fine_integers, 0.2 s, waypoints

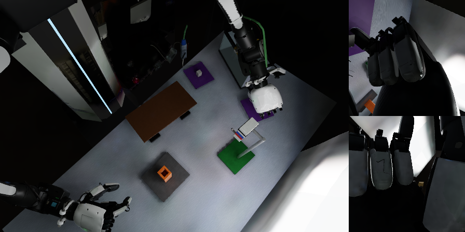R 410 -165 87, -8 99 -12, -98 -10 -18, 44, tips 39 102 69, 40 34 75, 23 74 8, 39 72 -5, 53 72 -17. L 492 435 46, -6 -16 -98, 94 -33 -1, 16, tips 31 -94 70, 31 -51 72, 19 -74 9, 32 -73 -5, 47 -73 -20. Camera 541 -50 857, -27 23 -93, 65 76 0
41040,-16493,8695,-14440,11073,10729,4410,3884,10202,6873,3977,3372,7477,2340,7380,825,3865,7181,-489,5281,7242,-1673,49230,43464,4575,24765,17556,-2248,1632,3083,-9418,7007,3096,-5095,7201,1947,-7380,884,3201,-7283,-479,4733,-7271,-1991

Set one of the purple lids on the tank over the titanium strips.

41098,-16511,8748,-14407,11028,10727,5024,3891,10111,6859,3982,3483,7452,2339,7380,824,3864,7181,-490,5280,7242,-1674,49177,44170,5575,24820,18302,-2155,0,3084,-9416,7006,3096,-5099,7200,1943,-7380,880,3205,-7283,-474,4733,-7271,-1992
